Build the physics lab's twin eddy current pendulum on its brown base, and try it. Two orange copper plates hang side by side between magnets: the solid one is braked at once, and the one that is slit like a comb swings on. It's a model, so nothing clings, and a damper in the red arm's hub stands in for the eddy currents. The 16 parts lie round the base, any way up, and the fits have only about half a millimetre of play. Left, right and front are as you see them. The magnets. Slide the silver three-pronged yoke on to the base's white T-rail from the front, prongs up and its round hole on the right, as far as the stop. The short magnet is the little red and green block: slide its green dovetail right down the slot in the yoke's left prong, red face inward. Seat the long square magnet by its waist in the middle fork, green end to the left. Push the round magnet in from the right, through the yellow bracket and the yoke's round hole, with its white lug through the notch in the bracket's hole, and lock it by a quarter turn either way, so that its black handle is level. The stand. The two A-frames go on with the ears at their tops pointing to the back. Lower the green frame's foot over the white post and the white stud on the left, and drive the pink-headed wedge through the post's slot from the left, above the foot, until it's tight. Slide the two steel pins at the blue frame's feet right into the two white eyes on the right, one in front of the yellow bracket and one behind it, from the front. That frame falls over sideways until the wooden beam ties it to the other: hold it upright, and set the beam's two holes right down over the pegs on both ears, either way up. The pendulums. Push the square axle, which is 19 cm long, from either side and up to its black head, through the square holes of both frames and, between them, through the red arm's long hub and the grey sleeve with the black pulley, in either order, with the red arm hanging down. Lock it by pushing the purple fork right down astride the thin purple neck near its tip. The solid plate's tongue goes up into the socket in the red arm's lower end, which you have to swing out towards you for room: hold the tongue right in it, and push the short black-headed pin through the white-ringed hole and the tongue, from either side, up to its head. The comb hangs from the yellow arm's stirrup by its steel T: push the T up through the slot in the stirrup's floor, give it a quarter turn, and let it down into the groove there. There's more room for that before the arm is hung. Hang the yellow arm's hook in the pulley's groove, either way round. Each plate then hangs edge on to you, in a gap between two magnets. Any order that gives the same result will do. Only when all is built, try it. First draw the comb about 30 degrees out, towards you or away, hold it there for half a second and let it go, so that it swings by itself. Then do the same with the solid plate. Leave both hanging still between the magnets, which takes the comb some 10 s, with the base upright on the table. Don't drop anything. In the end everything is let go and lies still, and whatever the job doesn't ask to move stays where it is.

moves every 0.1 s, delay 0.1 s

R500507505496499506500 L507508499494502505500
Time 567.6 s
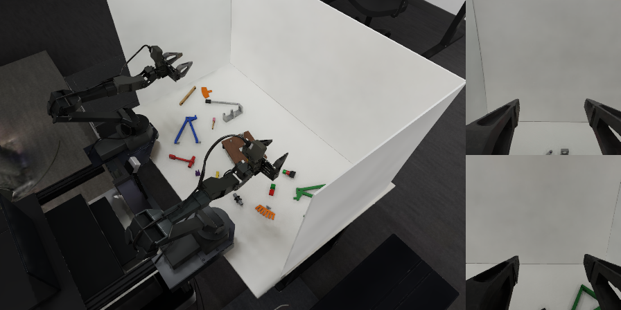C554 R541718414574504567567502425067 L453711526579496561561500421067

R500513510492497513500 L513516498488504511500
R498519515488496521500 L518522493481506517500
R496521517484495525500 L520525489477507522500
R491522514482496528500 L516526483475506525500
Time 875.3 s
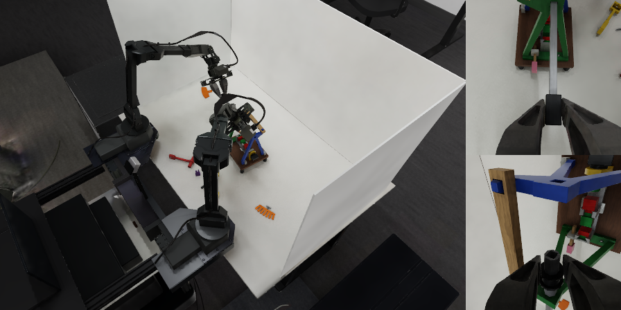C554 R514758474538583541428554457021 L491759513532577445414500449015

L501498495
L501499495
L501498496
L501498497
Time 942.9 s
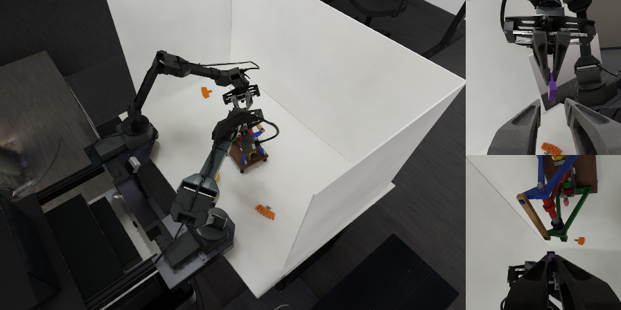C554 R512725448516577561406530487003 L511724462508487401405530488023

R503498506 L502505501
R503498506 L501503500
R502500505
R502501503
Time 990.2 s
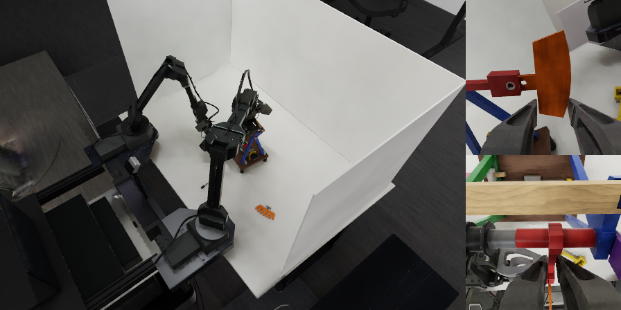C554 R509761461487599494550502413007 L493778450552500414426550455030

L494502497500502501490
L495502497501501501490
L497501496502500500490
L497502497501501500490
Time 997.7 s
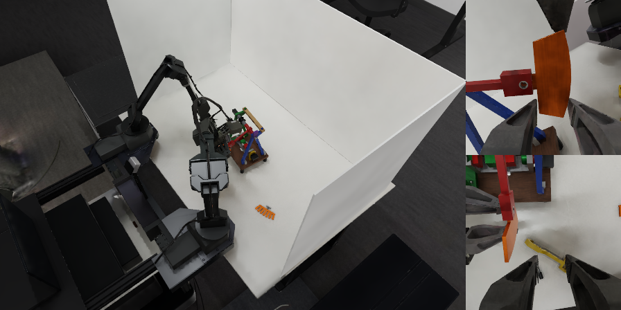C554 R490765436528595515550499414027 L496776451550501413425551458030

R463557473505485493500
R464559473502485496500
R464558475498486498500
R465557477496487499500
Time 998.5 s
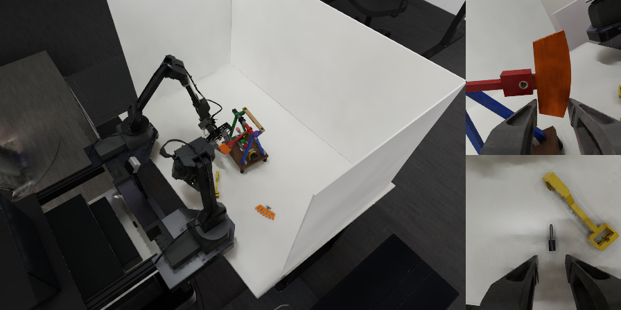C554 R464796425526592530570503429027 L496776451549501413425551458030

R502506495498498498500
R503505495
R503505494
R504505494498500498500
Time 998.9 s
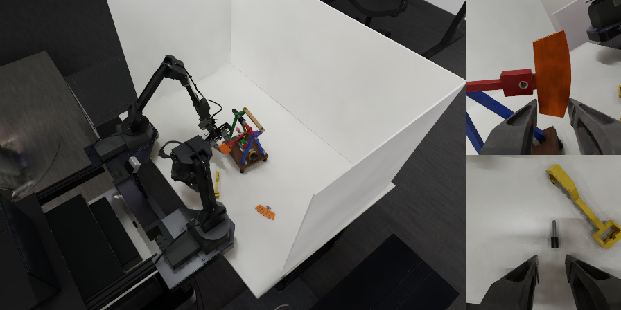C554 R464798424526592530571503430027 L496776451549501413425551458030

R503503496
R502502496
R502501497
R502501497
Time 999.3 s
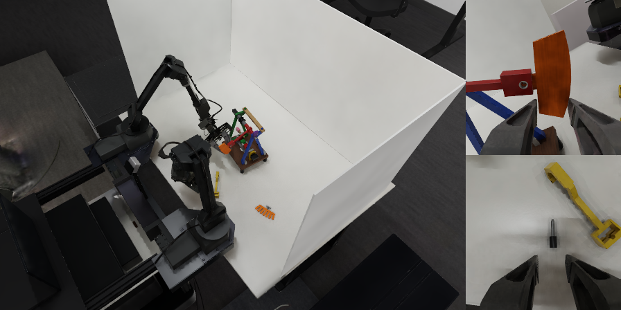C554 R464799424526592529571502430027 L496776451549501413425551458030

R502501498
R502501498
hold
hold
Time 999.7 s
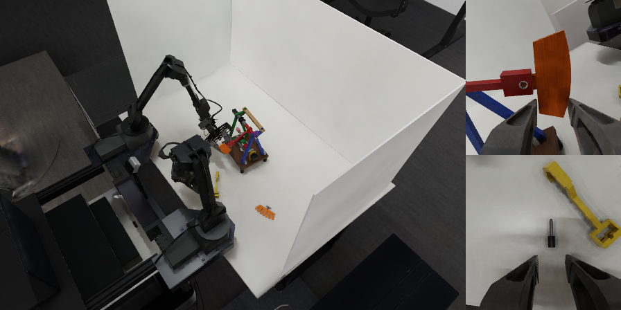C554 R464799423527592529571501430027 L496776451549501413425551458030

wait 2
R502508502
R505514503
R506517504
R506515504
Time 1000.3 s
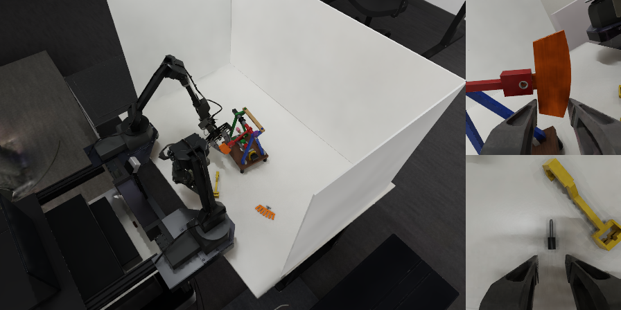C554 R464802424527592529571501430027 L496776451549501413425551458030

R505511503
R504509503
R504508503
R504508503
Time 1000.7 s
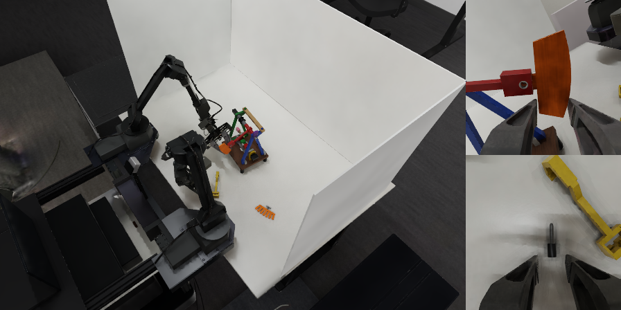C554 R466806425527592529572501430027 L496776451549501413425551458030

R504507504
R504507504
R503505503
R501502503
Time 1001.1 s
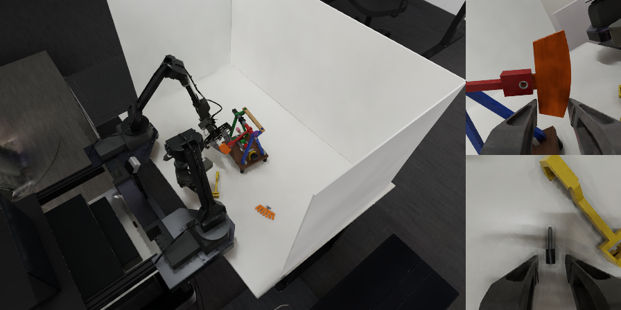C554 R467809425527592529572501430027 L496776451549501413425551458030

R501500502
R501500502
R501500502
R501499502
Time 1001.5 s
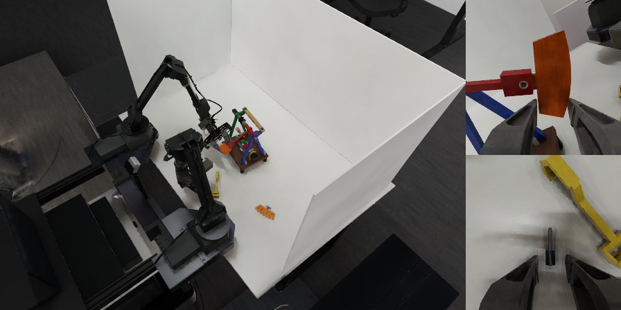C554 R467809425527592529572501431027 L496776451549501413425551458030

R500499502
R500499502
R499499502
R499499502
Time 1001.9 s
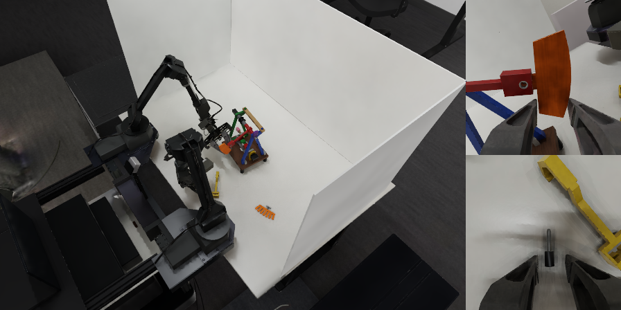C554 R467809425527592529571501430027 L496776451549501413425551458030

R498499502
R499499502
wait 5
R500500501
R500500501500500499473
R500500501500500499473
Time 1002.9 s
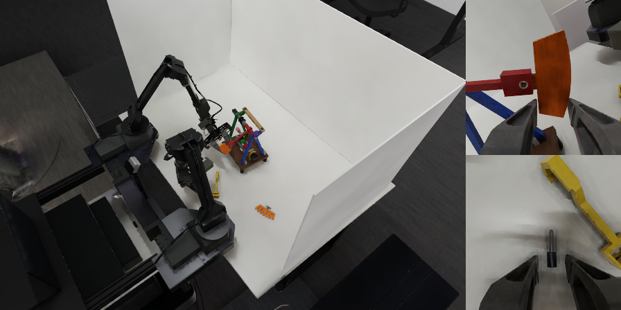C554 R467809426527592529571501430021 L496776451549501413425551458030

R500500500500500500485
R500500499499500500492
R499500500500500500492
R500501499500500500492
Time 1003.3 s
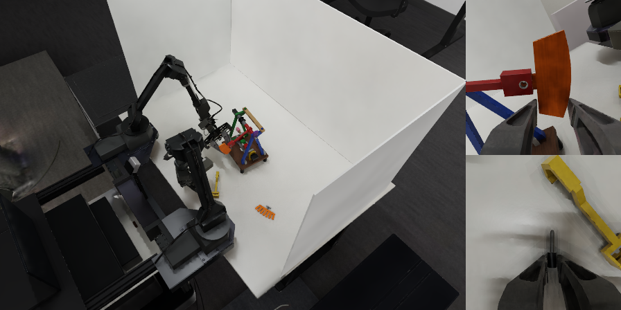C554 R467809426527592529571501430009 L496776451549501413425551458030

R500494500
R500488500
R500476500
R501469499
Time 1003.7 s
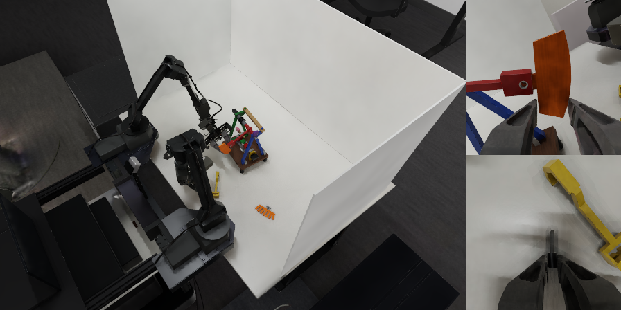C554 R467806426527592529572500431009 L496776451549501413425551458030

R500477499
R501490498
R500498498
hold
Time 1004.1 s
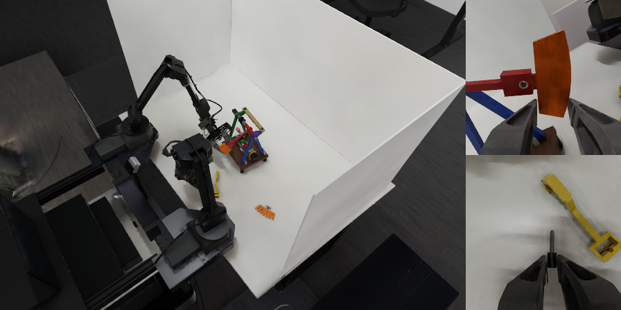C554 R467800426527592529571501430009 L496776451549501413425551458030

hold
hold
R508495502500495496492
R516491504501489493492
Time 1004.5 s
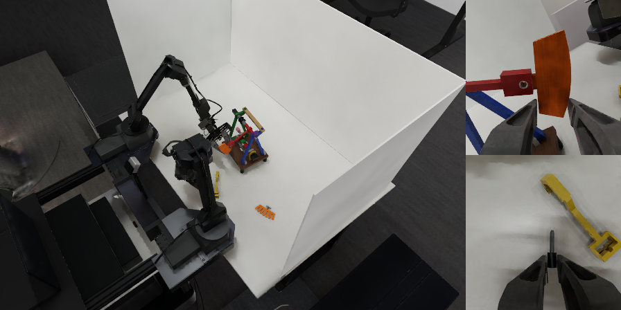C554 R467799426528592529572500430009 L496776451549501413425551458030

R530484508502482487492
R541479510502478482492
R547474513502475479492
R548472514502473477492
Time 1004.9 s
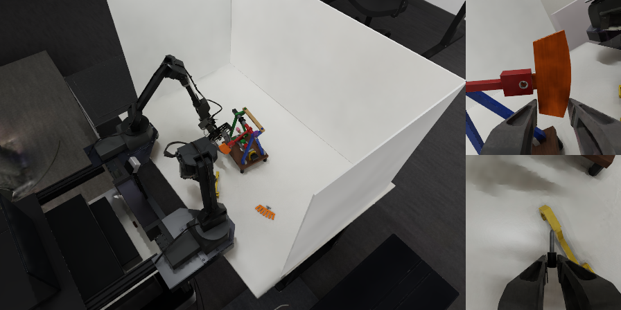C554 R477793430534586538585489449009 L496776451549501413425551458030

R544472514502472476492
R540473514502472476492
R535474512501472476492
R531475512501473475492
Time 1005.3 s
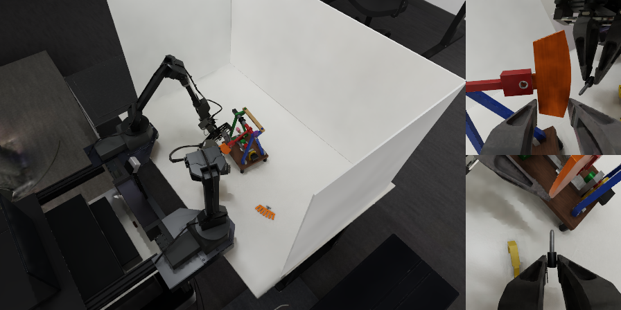C554 R491783435541574554591464479009 L496776451549501413425551458030

R526476510500473475492
R523478509499473475492
R520479508497473475492
R516481507496474475492
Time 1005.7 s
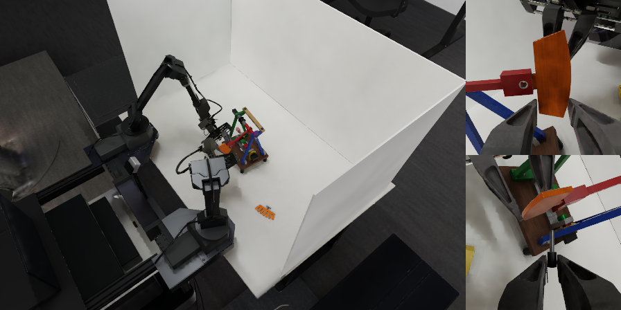C554 R501774439541561568578437509009 L496776451549501413425551458030

R511485506497477479492
R507489505496480482492
R502494507497487488492
R497498509498493494492
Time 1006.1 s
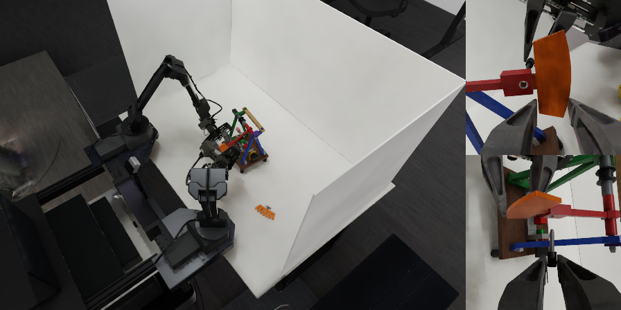C554 R505767442536553577554421529009 L496776451549501413425551458030

R496500508499498498492
R497501506
R499501504
R499502503
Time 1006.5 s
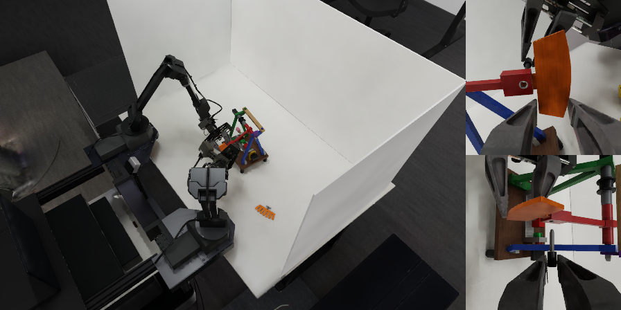C554 R504767443535553577549419532009 L496776451549501413425551458030

R499501503
R499501503
R500500503
R499500502
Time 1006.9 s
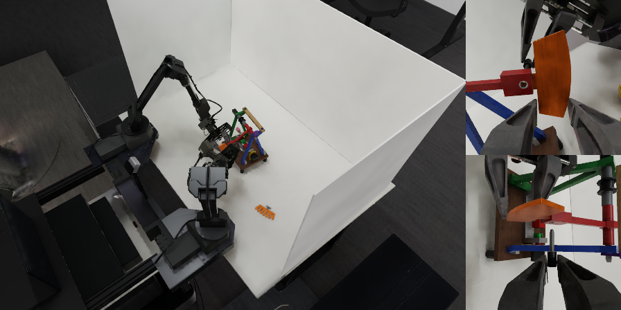C554 R504767444535553577550419532009 L496776451549501413425551458030

hold
hold
hold
hold
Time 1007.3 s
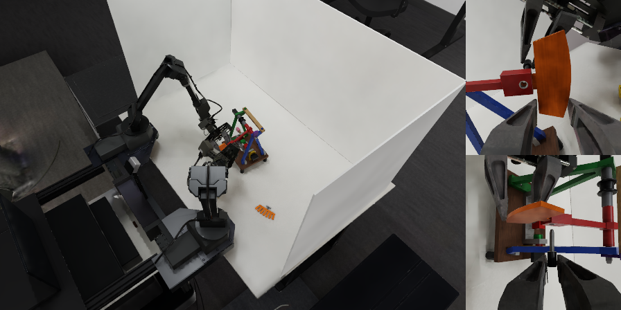C554 R504767444535553577550420532009 L496776451549501413425551458030

R500501501
R500501502
R500501503
R500501504500499501492
R500501503
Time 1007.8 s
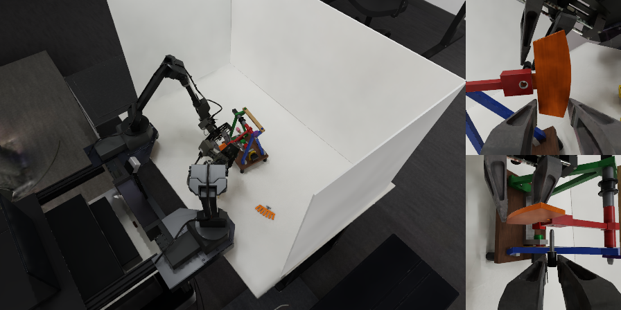C554 R504768445535553577550420532009 L496776451549501413425551458030

hold
R502500500
R502500499
R502500499
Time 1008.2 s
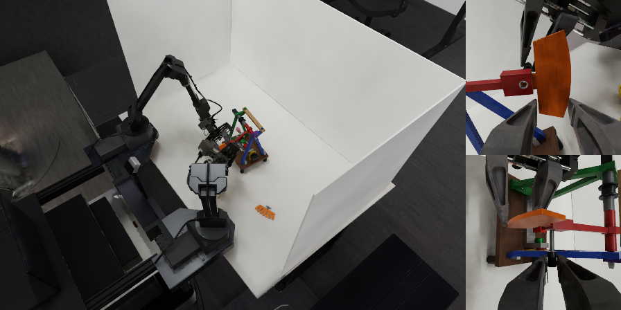C554 R503768445534553578551420533009 L496776451549501413425551458030

R502500499
hold
hold
hold
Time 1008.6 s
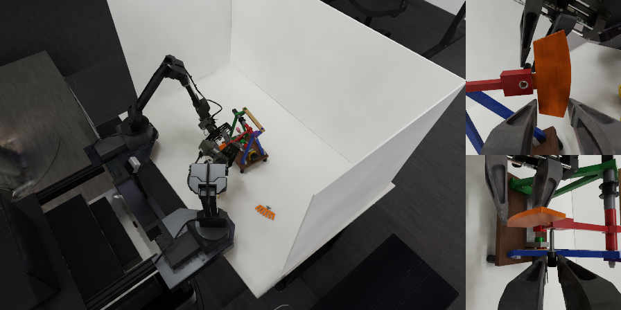C554 R503768445534553578551420533009 L496776451549501413425551458030

hold
R501499499
R502499499500501499492
hold
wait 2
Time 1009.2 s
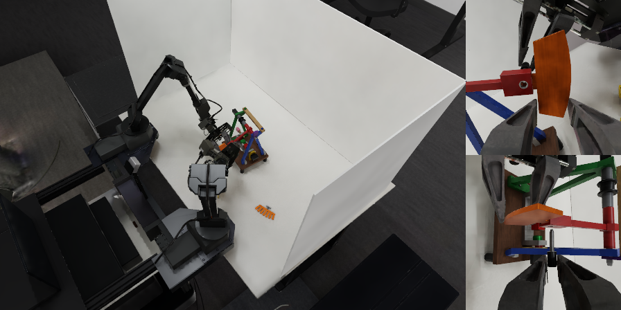C554 R504768445535553577550420532009 L496776451549501413425551458030

hold
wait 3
R497501500
R496501501500499501492
R496501501
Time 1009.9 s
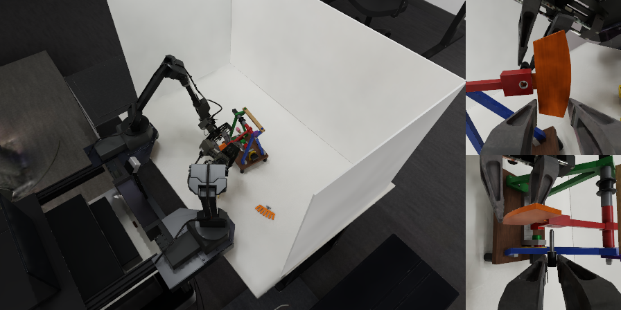C554 R504767445535553577550420532009 L496776451549501413425551458030

R498502500
hold
hold
hold
